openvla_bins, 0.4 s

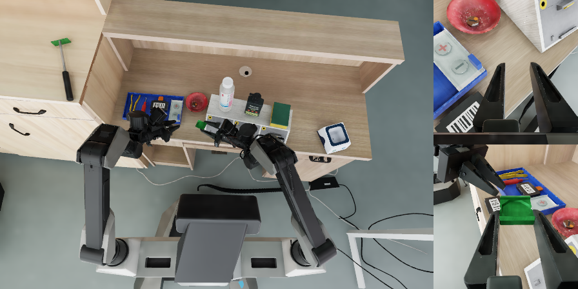R -47 -69 955, -92 -37 15, 40 -86 30, 30. L -167 -82 992, 70 -35 62, 65 67 -35, 23. Camera 1018, 1 -33 -94

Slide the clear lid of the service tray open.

128 127 128 128 128 129 0 125 122 142 117 106 79 33
